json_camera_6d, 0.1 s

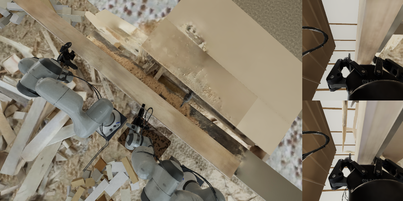R -55 37 1054, 32 -93 17, -1 18 98, 76. L -677 -465 1126, 33 -93 15, 1 16 99, 76. Camera 1094, 0 -14 -99
{"right": {"position": [-0.055, 0.037, 1.054], "rotation": [0.946, 0.319, -0.052, -0.006, 0.179, 0.984], "gripper": 0.076}, "left": {"position": [-0.677, -0.465, 1.126], "rotation": [0.943, 0.326, -0.062, 0.008, 0.164, 0.986], "gripper": 0.076}}

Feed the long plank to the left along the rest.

{"right": {"position": [-0.062, 0.025, 1.039], "rotation": [0.952, 0.303, -0.046, 0.002, 0.144, 0.990], "gripper": 0.075}, "left": {"position": [-0.688, -0.473, 1.114], "rotation": [0.946, 0.321, -0.055, 0.010, 0.142, 0.990], "gripper": 0.075}}
